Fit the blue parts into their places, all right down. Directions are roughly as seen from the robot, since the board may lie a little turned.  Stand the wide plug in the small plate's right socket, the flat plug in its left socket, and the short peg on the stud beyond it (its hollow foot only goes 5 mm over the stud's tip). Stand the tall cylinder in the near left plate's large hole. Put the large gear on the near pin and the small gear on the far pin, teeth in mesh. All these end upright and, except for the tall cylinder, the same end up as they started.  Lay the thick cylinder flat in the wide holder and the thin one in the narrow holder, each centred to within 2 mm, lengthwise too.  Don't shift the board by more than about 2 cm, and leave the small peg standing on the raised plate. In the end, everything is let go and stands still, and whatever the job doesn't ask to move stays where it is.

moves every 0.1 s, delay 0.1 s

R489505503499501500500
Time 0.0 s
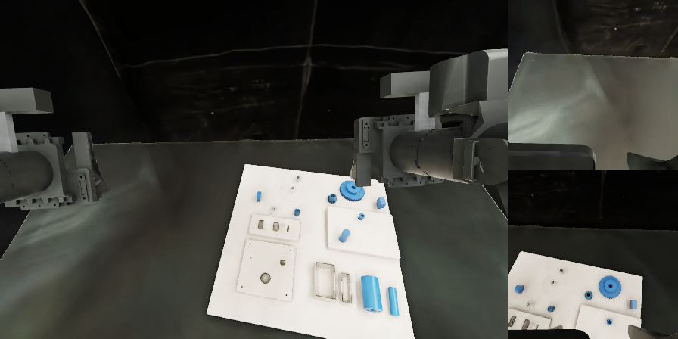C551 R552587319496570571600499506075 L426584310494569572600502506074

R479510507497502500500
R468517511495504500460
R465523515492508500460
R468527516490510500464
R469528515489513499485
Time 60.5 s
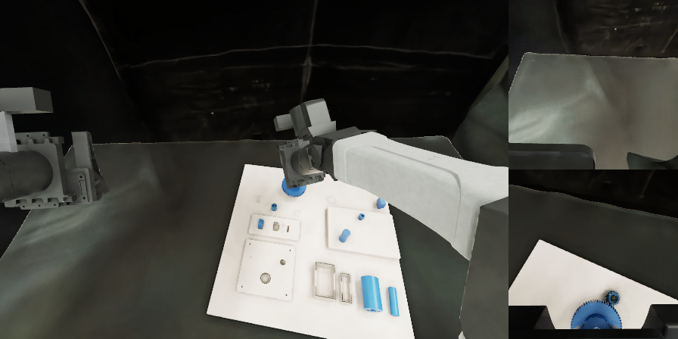C551 R523624340485581556597500526030 L426584310494569572600502507074

hold
R500504498
R500507497498500500490
R500510497
R500510497
R500510497
R500510497
R500510497
R500509497
R500509497
R500509497
R500509497
R500507498
R500505500
R499503502
R499502502
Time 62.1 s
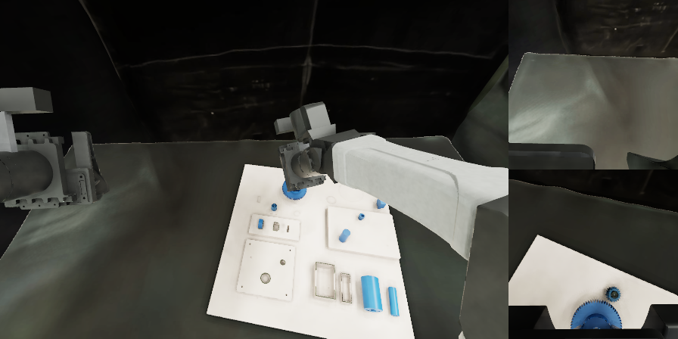C551 R523625339485582555597500526030 L426584310494569572600502507074

R500503501
R500503500
R500503500
hold
hold
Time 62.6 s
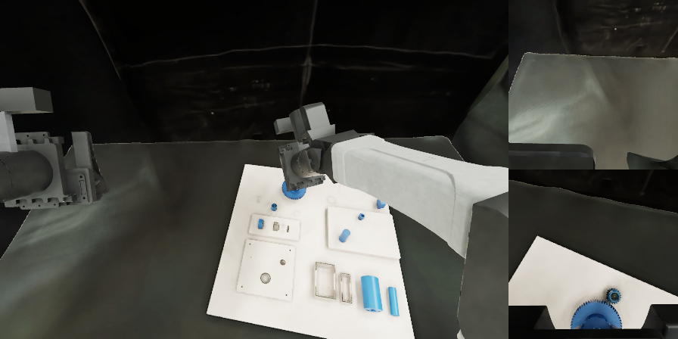C551 R523626340485582555597500526030 L426584310494569572600502507074

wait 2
R499502500
R499502502
R499502503
R499501502
R499499502
R499497502496500499490
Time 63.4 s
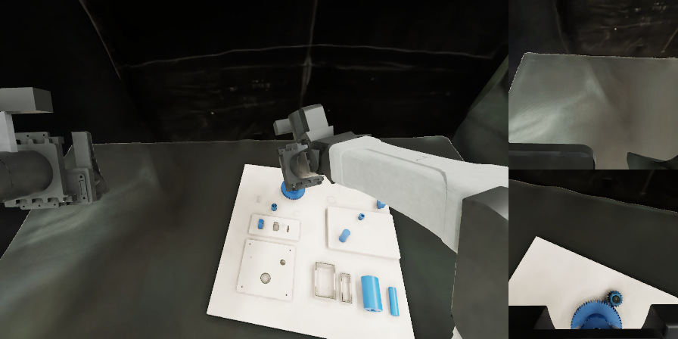C551 R522627340485582555597501526030 L426584310494569572600502507074

R499497502493500498490
R499498501489500497490
R500499500487500496490
R500500499490500497490
R501499498493500498490
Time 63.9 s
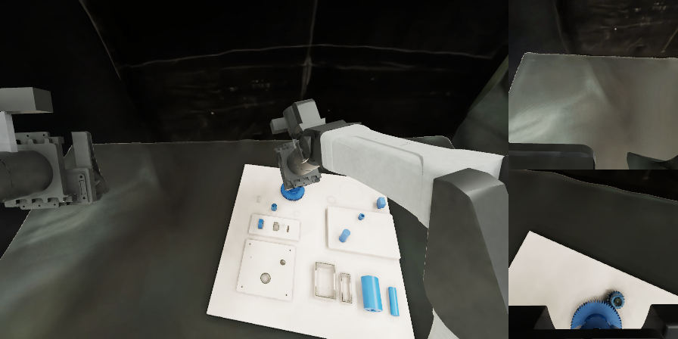C551 R522630341488589545597500526030 L426584310494569572600502507074

R501496497496500499490
R501498498
R501501498
R501502498
R501501498
R501501498
R501501498
R501501498
R501501498
R501501498
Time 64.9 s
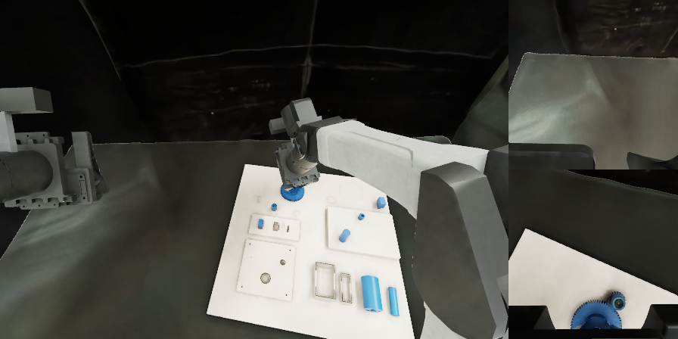C551 R522630341488589543597500526030 L426584310494569572600502507074

R501501498
R501501498
R500501498
R500501498
R500501498
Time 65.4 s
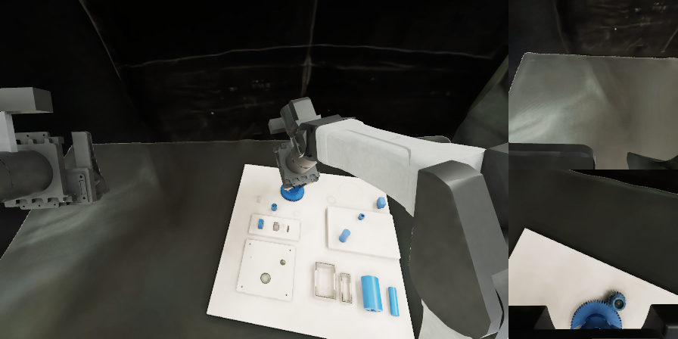C551 R522630341489590542597500526030 L426584310494569572600502507074

R501501498
R500501498
R500501498
R500501498
R501501498
R500501498
R500501498
R500501498
R500501498
R500501498
R500501498
R501501498
R501501498
hold
R500500500500500500514
R500499501500500500512
R500499501500500500512
R500497503
R499488507505500501500
R498482508507500502500
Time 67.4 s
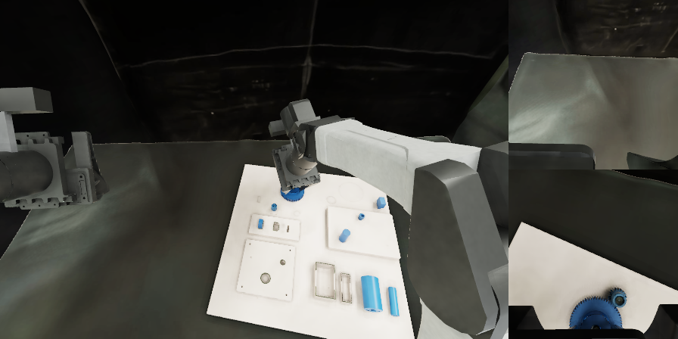C551 R523632340489591540597500526040 L426584310494569572600502507074

R506473505507501502500
R515465503508502502500
R527464498509504502500
R540463496512507502500
R547465495514508501500
R535470503515506500500
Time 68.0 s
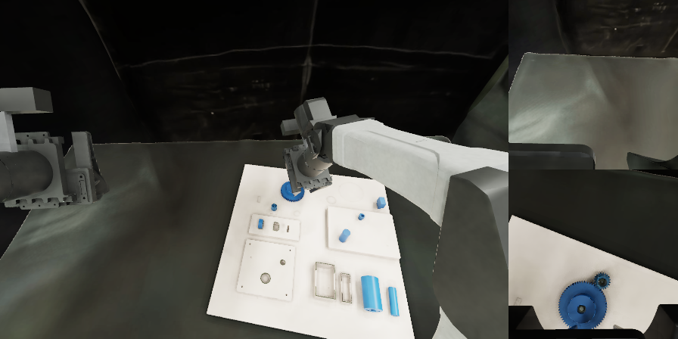C551 R532628334491591539598502519041 L426584310494569572600502507074

R532472508518506500486
R533474511520506500486
R541474508522508500495
R535471514521507500507
R534470516523507500500
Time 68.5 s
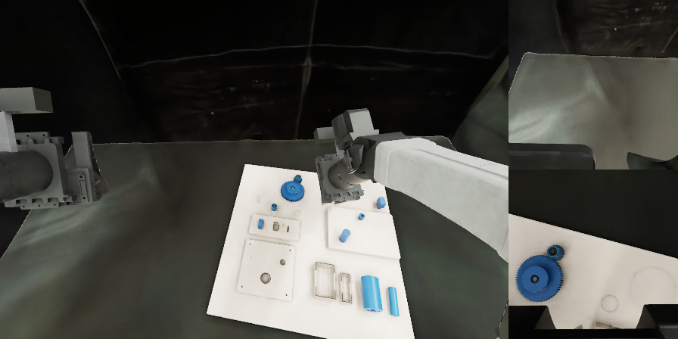C551 R547628327495590544600501508025 L426584310494569572600502507074

R534471517524507499500
R541473510523508499500
R535473513521507498500
R535473515521506497500
R532474515521504497500
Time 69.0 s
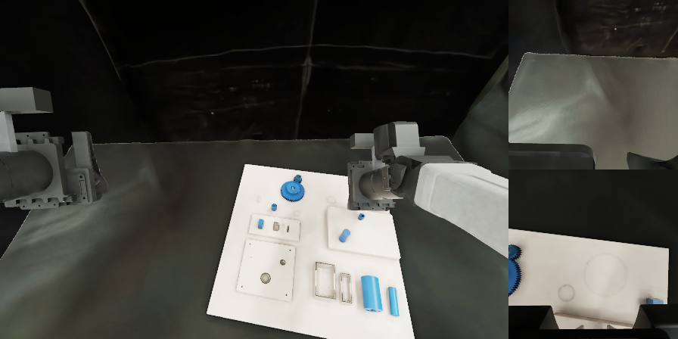C551 R559627325500585553600502497026 L426584310494569572600502507074

R533475511520504497500
R534475511519504496500
R526473514518502495500
R521475515517500495500
R519476515515500495500
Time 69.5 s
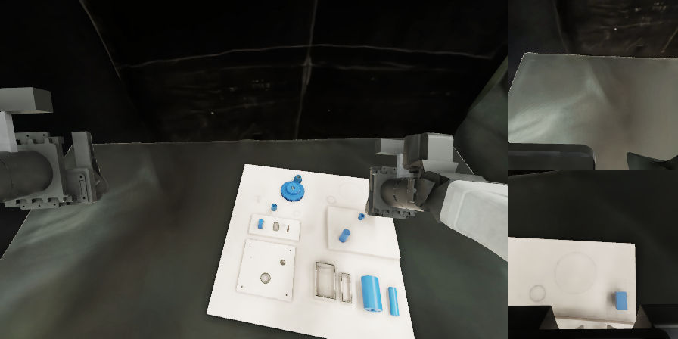C551 R568628323503582558600502491026 L426584310494569572600502507074

R519478514514500496500
R518478513514500495500
R516479512514499495500
R515480511513499495500
R516478512513499495500
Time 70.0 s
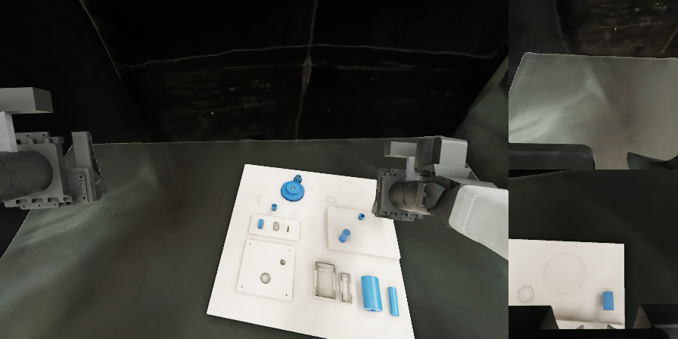C551 R572629322503581558599503490026 L426584310494569572600502507074

R516476514514500495500
R513476515514500495500
R510476515513499495500
R509476515513499495500
R509476515513500494500
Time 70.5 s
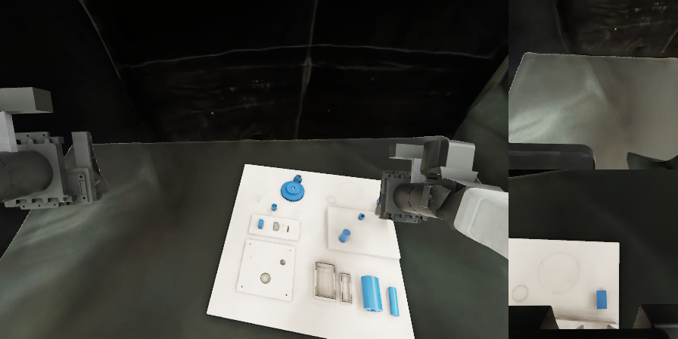C551 R573629322503581559599504491026 L426584310494569572600502507074

R510476514513500494500
R509478514512500495500
R508484511509500496500
R505492507505501497500
R502499503
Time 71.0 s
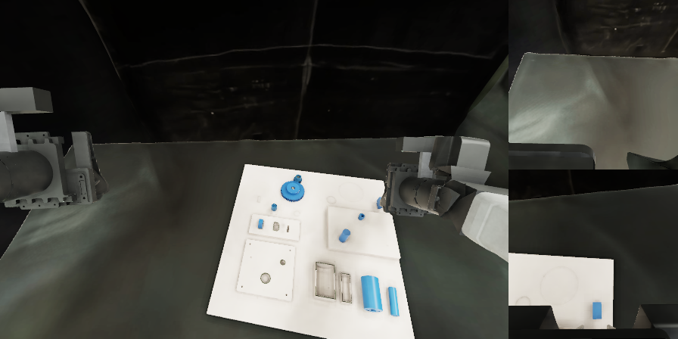C551 R575623326505573568600501492026 L426584310494569572600502507074

hold
hold
R500502499
R499502498
R499502498
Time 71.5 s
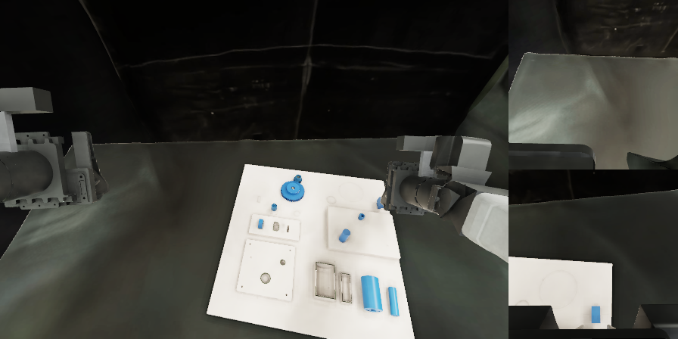C551 R576623326506573569600500491026 L426584310494569572600502507074

hold
hold
hold
R499506503
R499511505
R499515507
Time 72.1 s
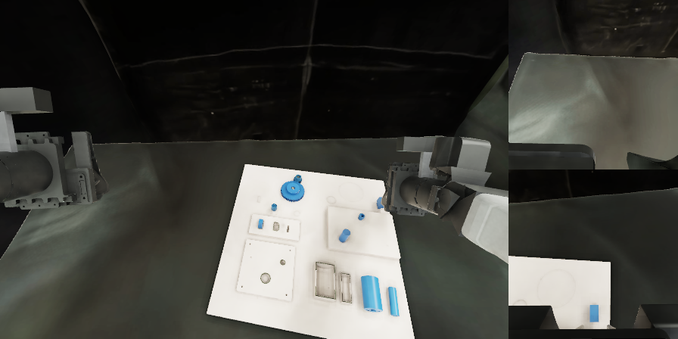C551 R576623326507572569600499491026 L426584310494569572600502507074

R499515506
R498517506
R498517505
R498517506
R498518505497499502500
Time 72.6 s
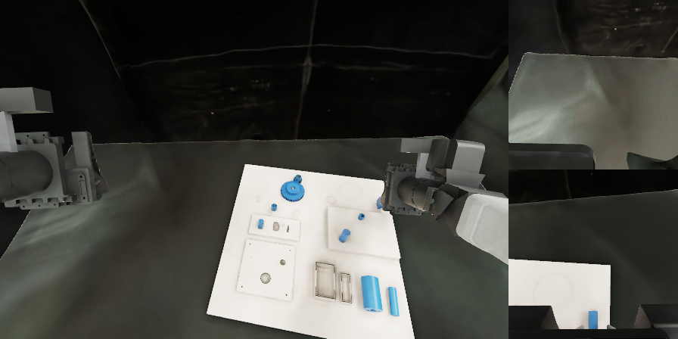C551 R576626327507572569600499490026 L426584310494569572600502507074

R497518506498499502500
R497516505
R497512505
R497510503
R496510502
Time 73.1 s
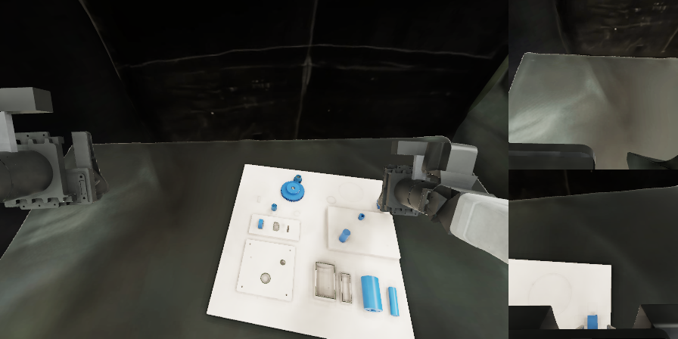C551 R577628329507572569600499490026 L426584310494569572600502507074

R496511501498499502500
R496511501497499502500
R496510500497499502500
R497505500
R498500501
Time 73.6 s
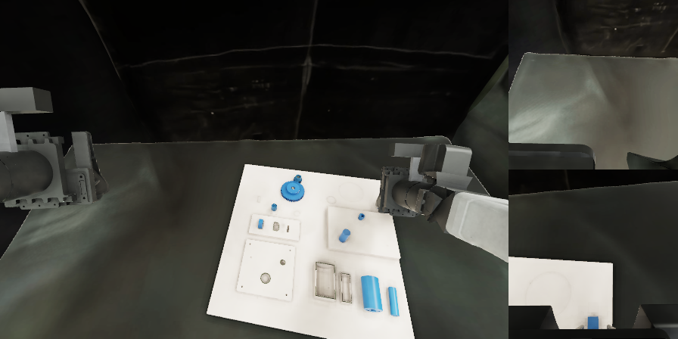C551 R576631329507574567600499491026 L426584310494569572600502507074

R498499501
R498499501
R499499501
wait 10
R501498501
hold
hold
hold
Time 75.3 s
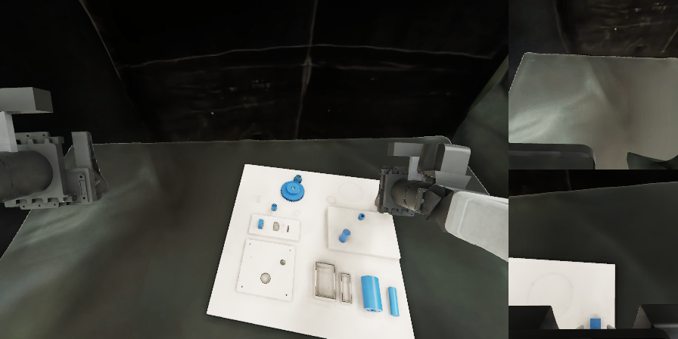C551 R576631329506573568600500491026 L426584310494569572600502507074

R500501498
R500501498
R500501499500500500474
R500500500500500500474
R500500500500500500487
R500500500500500500492
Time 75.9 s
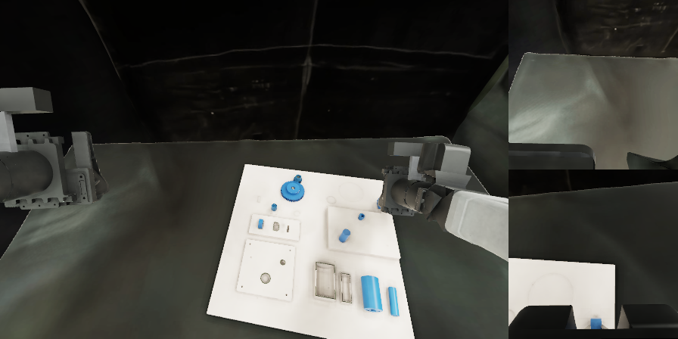C551 R576631329506573568600500491009 L426584310494569572600502507074

R500493501502500499492
R501487503504500499492
R497475502503500499492
R493464501503501499492
R480459498503501498492
R469459495503502497492
R464467490500503496492
